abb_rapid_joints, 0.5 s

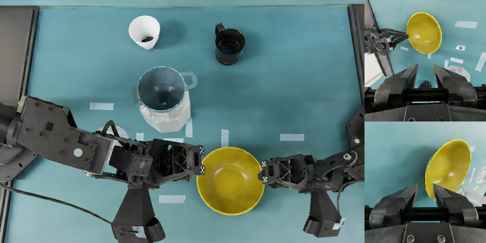R joints 23 -11 58 -45 17 -26, -86 -171 57, -1 53 -85, -2 85 53, 29. L joints -16 4 9 13 49 68, -86 7 198, 5 -50 -86, -1 86 -50, 28. Camera -168 -15 779, 28 5 -96, 2 -100 -4
T_ROB_R: MoveAbsJ [23.4,-10.5,58.2,-45.0,17.1,-26.2], vmax, fine, tool0;
T_ROB_R: g_MoveTo 29.0;
T_ROB_L: MoveAbsJ [-16.2,3.5,9.5,13.2,49.0,67.6], vmax, fine, tool0;
T_ROB_L: g_MoveTo 28.5;

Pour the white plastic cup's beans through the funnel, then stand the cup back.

T_ROB_R: MoveAbsJ [24.6,-16.0,58.6,-36.3,21.1,-34.5], vmax, fine, tool0;
T_ROB_R: g_MoveTo 30.4;
T_ROB_L: MoveAbsJ [-7.1,-0.7,4.4,7.8,59.0,73.3], vmax, fine, tool0;
T_ROB_L: g_MoveTo 29.8;
